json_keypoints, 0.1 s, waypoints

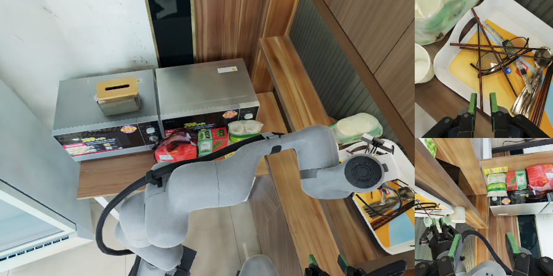R 102 -272 619, 70 25 -67, -37 93 -4, 60. L 416 -348 531, 49 -29 -83, -25 -95 18, 18. Camera -88 -41 1331, 48 20 -85, 39 -92 0
{"right": {"points": [18.3, -302.6, 699.5, 117.1, -309.1, 620.9, 87.6, -235.1, 618.1]}, "left": {"points": [358.1, -314.1, 630.0, 411.6, -366.3, 534.3, 421.2, -330.5, 527.5]}}

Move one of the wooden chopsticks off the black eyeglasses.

{"right": {"points": [18.5, -302.1, 699.0, 117.2, -308.1, 620.1, 87.5, -234.2, 617.5]}, "left": {"points": [371.1, -320.9, 598.3, 424.9, -373.3, 502.8, 434.7, -336.9, 496.0]}}
